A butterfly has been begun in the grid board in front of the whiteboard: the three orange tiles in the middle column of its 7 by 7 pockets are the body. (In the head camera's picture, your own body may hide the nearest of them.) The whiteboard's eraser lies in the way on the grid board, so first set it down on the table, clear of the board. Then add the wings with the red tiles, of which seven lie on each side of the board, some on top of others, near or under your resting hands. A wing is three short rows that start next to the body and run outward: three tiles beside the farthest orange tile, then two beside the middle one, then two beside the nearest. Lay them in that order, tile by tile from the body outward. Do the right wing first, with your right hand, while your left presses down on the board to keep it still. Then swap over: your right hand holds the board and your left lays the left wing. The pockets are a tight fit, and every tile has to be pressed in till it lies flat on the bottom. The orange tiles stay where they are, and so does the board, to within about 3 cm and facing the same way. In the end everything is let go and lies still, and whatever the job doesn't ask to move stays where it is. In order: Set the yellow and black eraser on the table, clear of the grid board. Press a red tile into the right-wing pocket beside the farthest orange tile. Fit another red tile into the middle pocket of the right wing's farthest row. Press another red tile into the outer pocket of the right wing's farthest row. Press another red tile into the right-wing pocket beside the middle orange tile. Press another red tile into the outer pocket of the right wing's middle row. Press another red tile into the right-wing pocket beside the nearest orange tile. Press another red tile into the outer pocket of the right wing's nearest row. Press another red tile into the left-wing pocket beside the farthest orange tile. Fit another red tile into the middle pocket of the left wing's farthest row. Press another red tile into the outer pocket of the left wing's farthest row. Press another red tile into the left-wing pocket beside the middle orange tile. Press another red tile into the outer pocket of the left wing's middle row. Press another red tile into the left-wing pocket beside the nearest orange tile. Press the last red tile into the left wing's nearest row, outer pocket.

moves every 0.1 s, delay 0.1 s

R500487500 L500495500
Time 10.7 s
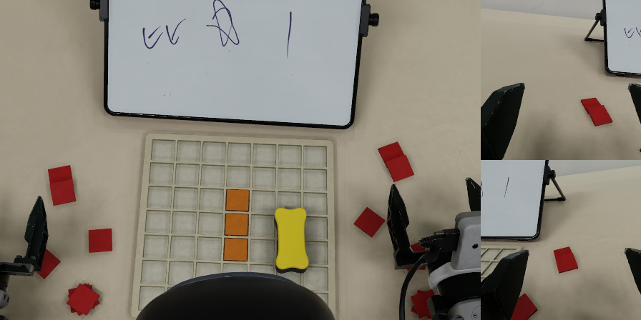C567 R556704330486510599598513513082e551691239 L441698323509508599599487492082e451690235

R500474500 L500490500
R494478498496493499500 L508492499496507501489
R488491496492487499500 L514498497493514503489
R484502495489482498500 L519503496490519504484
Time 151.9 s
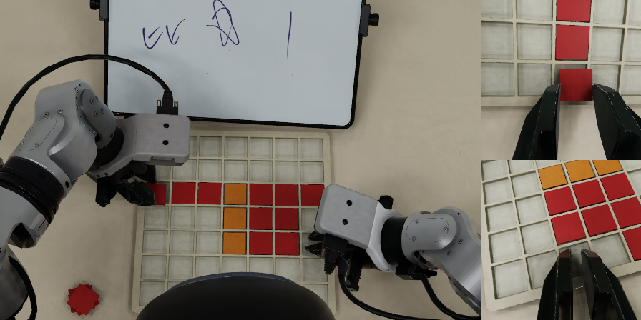C567 R522716317430569520528500596009e575667269 L479714329537592490502488401024e449661292

R501503497
R501503497 L501500501
R501503497
R501503497 L501501502
R501503497 L500501503
R501503497 L501501503
R501503497 L501501503
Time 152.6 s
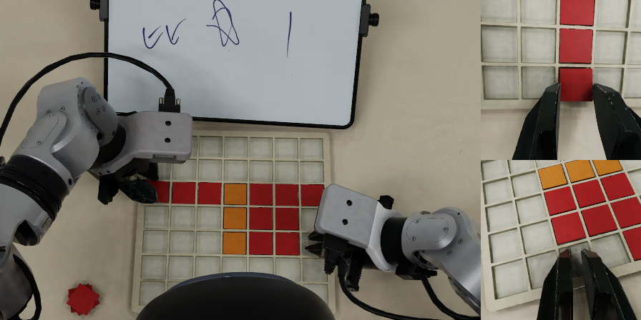C567 R522716317430569520528500596009e575667269 L480714330538592490502488401024e450661292

R501503497 L502501502
R501503497 L502500502
R501503497
R501503497
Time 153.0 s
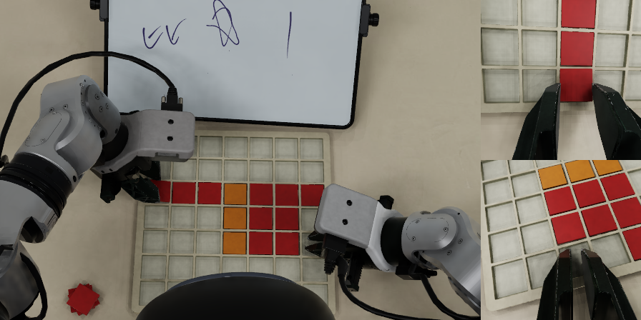C567 R522716317430569520528500596009e575667269 L480714330538592489502487401024e451661293

R501504497
R501503497
R501503497
R501503497
R501503497
R501503497
R501503497 L500500500500500500514
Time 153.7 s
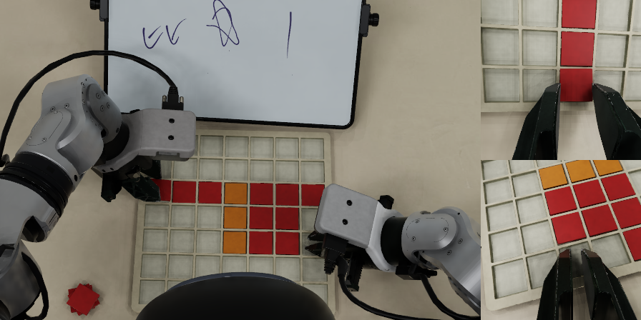C567 R522716317431569520528500596009e575667269 L480714330537592490502488401026e451661293

R501503497 L500500500500500500509
R501503497 L500500499499500500505
R501503497 L499501498
R501504497 L499501498
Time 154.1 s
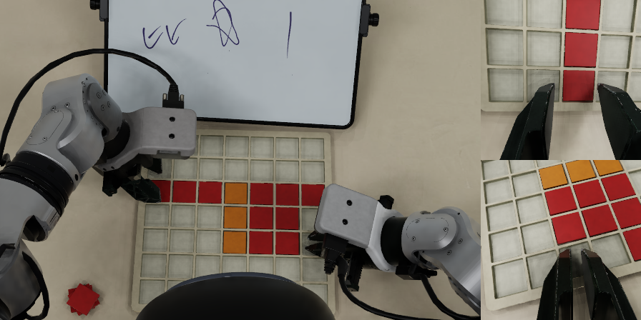C567 R522716317431569520528500596009e575667269 L480714331537592490503488401034e451661293

R501503497
R501503497 L500496499
R501503497 L500491499
R501503497 L500492499
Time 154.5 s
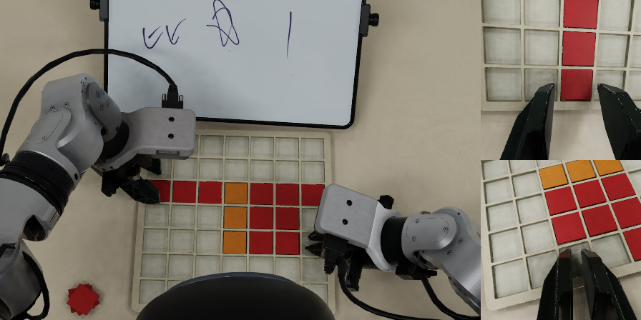C567 R522716317431569520528500596009e575667269 L480713331537592490502488401034e451661293

R501503497 L500496500
R501503497
R501503497
R501503497
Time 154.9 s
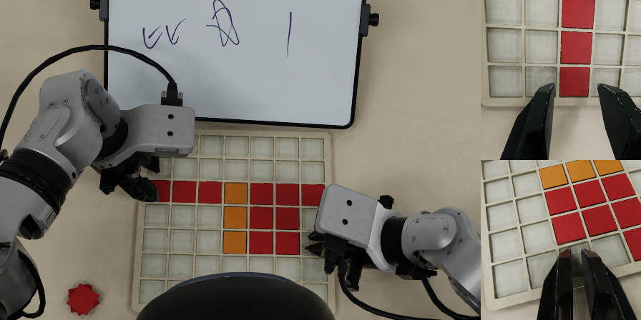C567 R522716317431569520528500596009e575667269 L480712331537592490502488401034e451660293

R501503497
R501503497
R501503497
R501503497 L504504499500500500475
R501503497 L506508498500500500475
R501503497 L504510499500499500487
R501503497 L499511499
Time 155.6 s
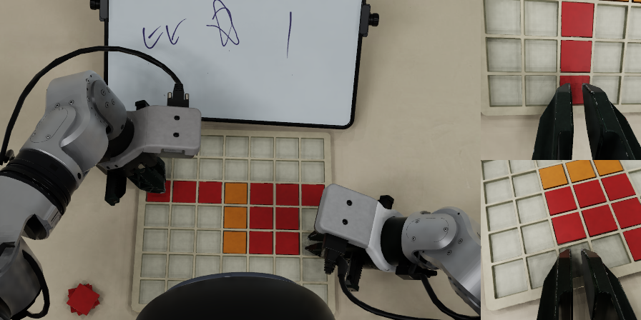C567 R522716317431569520528500596009e575667269 L482714330538592490502488401008e452661293

R501503497 L498509499
R501503497 L498507499
R501503497 L498505499
R501503497 L498505499
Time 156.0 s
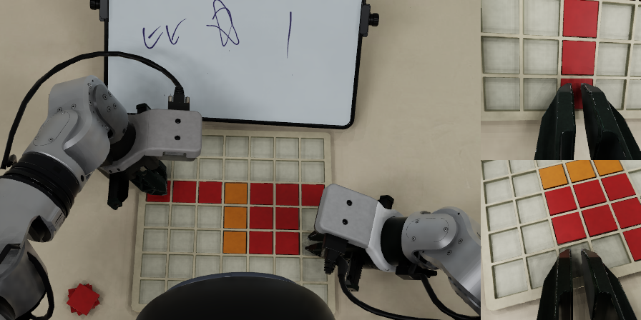C567 R522716317431569520528500596009e575667269 L482715330538592490503488401008e452661293

R501503497 L498499499
R501503497 L498493499
R501503497 L496489495500497500500
R501503497 L495487492501494499500
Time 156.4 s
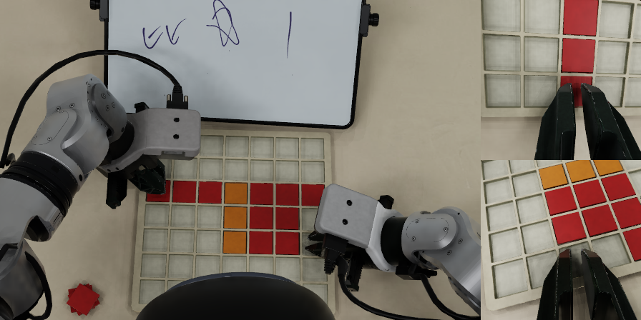C567 R522716317431569520528500596009e575667269 L480712330538592491505488401008e448661291

R501503497 L492490485502488497500
R501503497 L491494481502483496500e465499482
R501503497 L490495478503481496511e465501478
R501503497 L491496477502481495511
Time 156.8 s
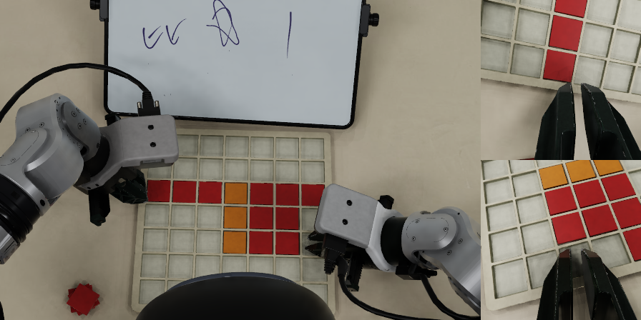C567 R522716317431569520528500596009e575667269 L476710324541591502526491404015e438661285

R501503497 L490497477503481495513
R501503497 L489495480505480496508
R501503497 L489495481505480496510
R501503497 L488495481506480497507
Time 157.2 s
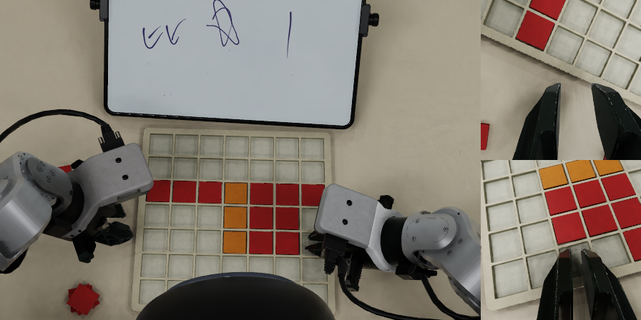C567 R522716317431569520528500596009e575667269 L472711316543589514545492411027e431664275

R501503497 L486495482506480497510
R501503497 L485495483507480498508
R501503497 L484495484507480499511
R501503497 L484496484507481499508
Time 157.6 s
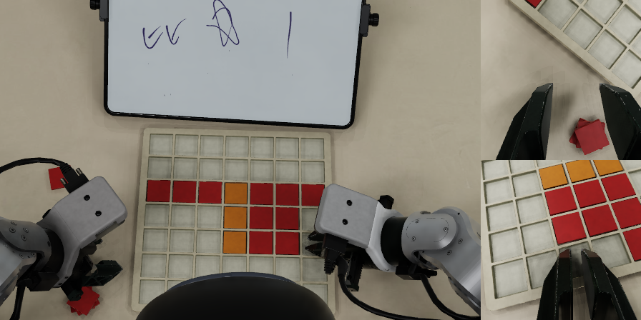C567 R522716317431569520528500596009e575667269 L467711309540587529566494425040e427670263

R501503497 L489496490505487500500
R501503497 L489498491505489500500
R501503497 L489501490504490501500e497501478
R501503497 L489503487502490501500e496499476
